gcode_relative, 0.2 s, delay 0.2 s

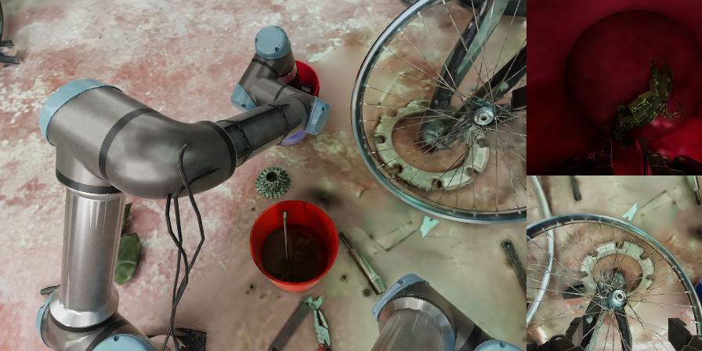R 373 -377 432, 48 -2 -88, 3 100 -1, 88. L 732 6 67, 30 -15 -94, 33 94 -4, 29. Camera 5 15 882, 49 8 -87, 2 -100 -8

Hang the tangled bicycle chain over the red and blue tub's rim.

T2 G91 G1 X0.0 Y-0.8 Z-2.6 A0.0 B0.0 C0.0 S29.6
